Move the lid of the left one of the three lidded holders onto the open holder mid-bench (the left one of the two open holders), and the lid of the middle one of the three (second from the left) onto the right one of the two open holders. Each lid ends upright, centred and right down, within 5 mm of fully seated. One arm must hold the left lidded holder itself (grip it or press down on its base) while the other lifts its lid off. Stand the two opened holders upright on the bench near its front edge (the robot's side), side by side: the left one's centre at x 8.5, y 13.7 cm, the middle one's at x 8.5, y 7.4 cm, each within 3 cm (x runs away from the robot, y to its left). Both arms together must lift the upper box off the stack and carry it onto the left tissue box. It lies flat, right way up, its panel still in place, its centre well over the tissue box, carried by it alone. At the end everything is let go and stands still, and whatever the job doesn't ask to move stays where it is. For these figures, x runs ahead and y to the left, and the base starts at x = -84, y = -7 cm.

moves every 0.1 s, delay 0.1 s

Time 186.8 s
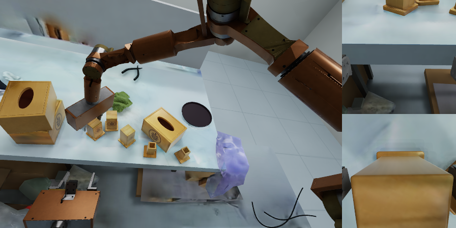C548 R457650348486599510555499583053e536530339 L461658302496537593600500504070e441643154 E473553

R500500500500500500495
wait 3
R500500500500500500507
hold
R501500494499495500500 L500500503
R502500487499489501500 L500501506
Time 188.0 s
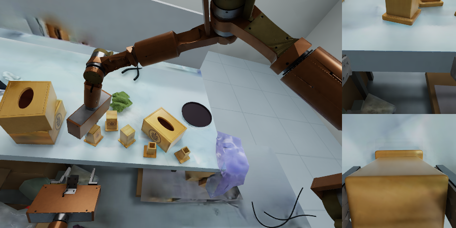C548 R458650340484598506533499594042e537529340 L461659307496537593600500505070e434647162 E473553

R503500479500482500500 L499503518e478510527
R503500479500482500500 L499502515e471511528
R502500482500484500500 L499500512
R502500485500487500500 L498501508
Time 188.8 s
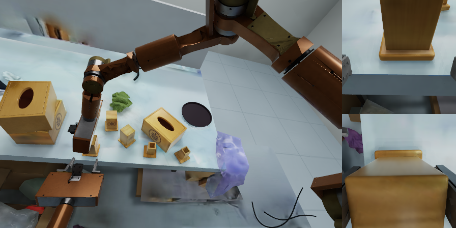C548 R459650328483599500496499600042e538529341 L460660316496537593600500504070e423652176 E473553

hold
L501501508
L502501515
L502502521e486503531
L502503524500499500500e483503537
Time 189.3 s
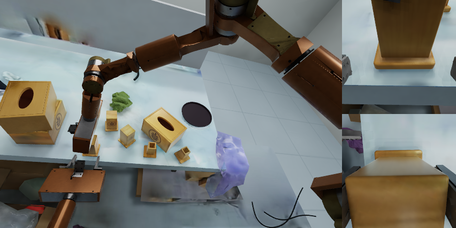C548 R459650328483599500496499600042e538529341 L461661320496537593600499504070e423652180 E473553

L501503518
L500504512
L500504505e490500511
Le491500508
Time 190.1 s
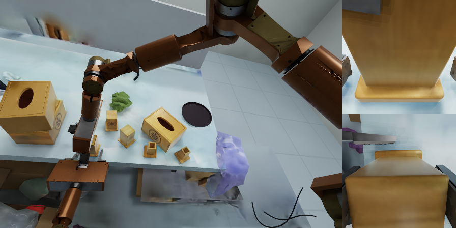C548 R459650328483599500496499600042e538529341 L462662327496537593600500505070e417653192 E473553

L500500500500500500480
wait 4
L500500500500500500507
hold
hold
hold
R500492500
R500482500
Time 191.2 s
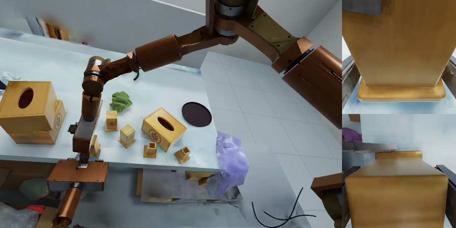C548 R459650328483599500496499600042e538529341 L462662327496537593600500505053e417653192 E473553

R500471500
R500464500
R506464502499500499500
R512466503498499498500
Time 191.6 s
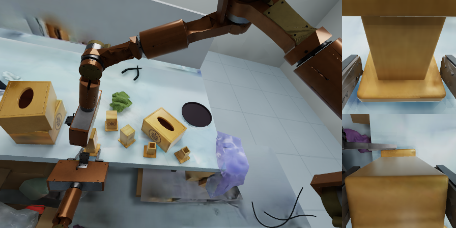C548 R459637328483599500497499600042e542522341 L462662327495537593600500505053e417653192 E473553

R527477507496499496500
R541487509494500493500
R554492512491500491500
R562493513490500490500
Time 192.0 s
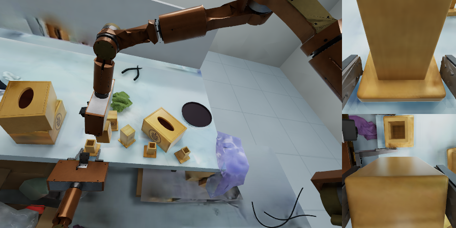C548 R473629330492599492496507600042e553517346 L462662327495537593600500505053e417653192 E473553

R564496513490500489500
R564498514490501489500
R558503512491501490500
R553508511492501491500
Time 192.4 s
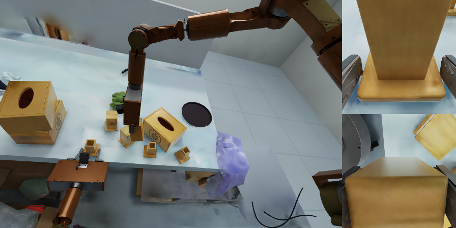C548 R500627336507597478499523597042e569519355 L462662327495537593600500505053e417653192 E473553

R538508508494501494500
R523506504496501497500
R511504502
R503501501
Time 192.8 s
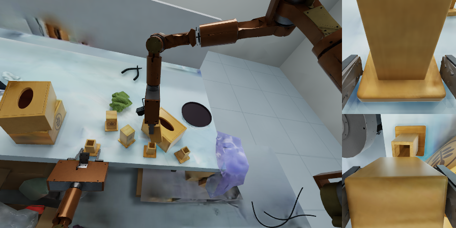C548 R515630338515594470502530595042e578522358 L462662327495537593600500505053e417653192 E473553

hold
hold
R496502499
R492504499
R489510499
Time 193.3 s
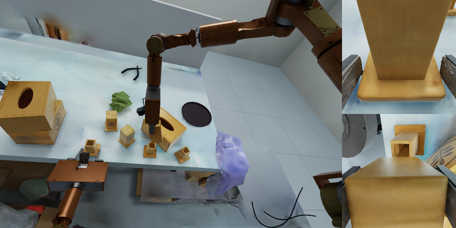C548 R515631338515594470502530595042e577523359 L462662327495537593600500505053e417653192 E473553

R487516498
R492517499
R498515500
R500511500
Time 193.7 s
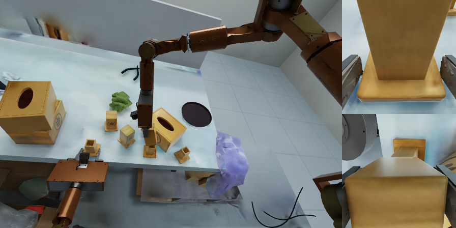C548 R510636338515594469502531595042e573527358 L462662327495537593600500505053e417653192 E473553

R500509499
R502505498
R504501496
R505500495501500501500
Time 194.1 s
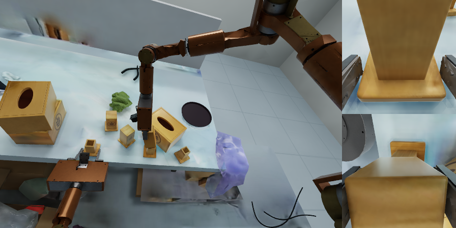C548 R511640337515594469502531595042e572529359 L462662327495537593600500505053e417653192 E473553

R506499496502500502500
R506499497503500504500
R505499496504500505500
R505499495505500505500
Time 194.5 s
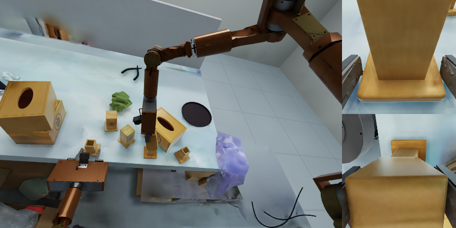C548 R513639335511596472500528596042e576526359 L462662327495537593600500505053e417653192 E473553

R505499496505500505500
R505500496505500506500
R505501496505500506500
R505502496505500505500
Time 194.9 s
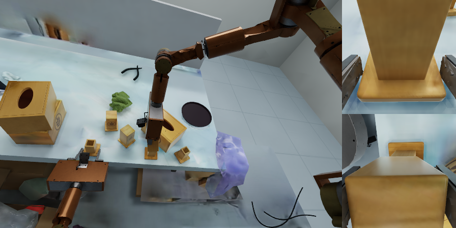C548 R515639333503598480498520598042e581521359 L462662327495537593600500505053e417653192 E473553

R505502497505500505500
R504502498504500505500
R502503498503500504500
R501502499
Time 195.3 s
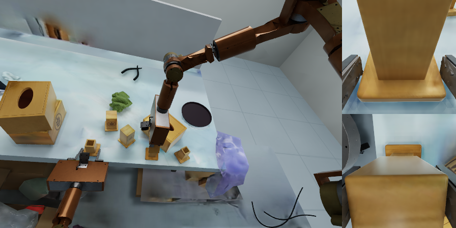C548 R517641332496599487497513599042e585518359 L462662327495537593600500505053e417653192 E473553

hold
hold
hold
R500501499502500502500 L500500500500500500517
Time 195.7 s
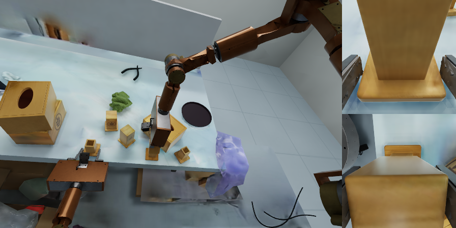C548 R517641331495599488497512599042e585518359 L462662327495537593600500505053e417653192 E473553

R501502499504500503500 L500500500500500500517
R501502499504499504500 L500500500500500500505
R501502499504500505500 Le486500511
R501503499504500505500 Le483500513
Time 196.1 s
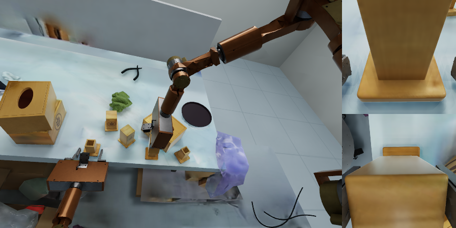C548 R517642331489599493497507600042e586516358 L462662327495537593600500505070e417653192 E473553

R501503499504500504500
R499508501503500503500
R496515503502499502500
R496517503 Le490499509
